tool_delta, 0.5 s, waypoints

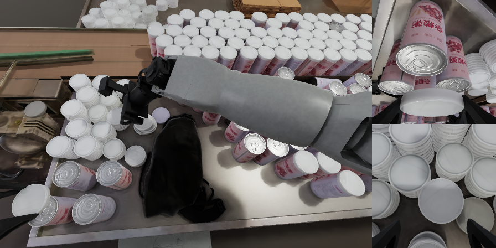R -170 463 276, -64 76 -5, -7 1 100, 72. L -308 394 11, 38 88 29, -60 0 80, 64. Camera 550, 5 89 46, 100 -6 0

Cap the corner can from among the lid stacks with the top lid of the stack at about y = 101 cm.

R455490460490494511501 L521490508499500498496
